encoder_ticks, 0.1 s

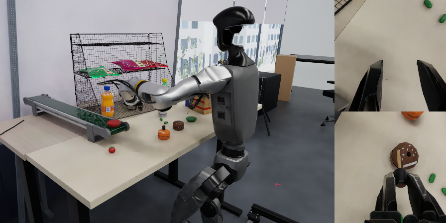R joints -62 -78 66 -43 32 22 37, 195 -33 98, 8 63 -77, 89 30 34, 12. L joints -46 66 -30 11 -35 34 -60, 344 170 104, 35 -61 -71, -87 -49 -1, 35. Camera -401 902 443, 59 -75 -32, -78 -62 1
1348,1162,2795,1553,2409,2295,2468,12,1523,2798,1704,2171,1648,2433,1366,35

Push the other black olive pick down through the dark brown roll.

1158,1313,2830,1557,2357,2486,2613,0,1523,2798,1704,2171,1648,2433,1366,36
